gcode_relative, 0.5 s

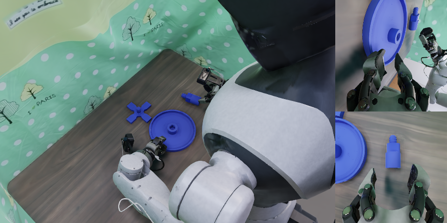R 308 -260 76, 68 17 -71, 24 -97 0, 69. L 309 20 59, 15 -84 -53, 10 -52 85, 17. Camera -23 390 1015, 35 -43 -83, -77 -63 0

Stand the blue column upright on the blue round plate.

T1 G91 G1 X20.9 Y4.8 Z-36.9
T2 G91 G1 X0.0 Y0.0 Z0.0 A0.0 B0.0 C0.0 S16.0
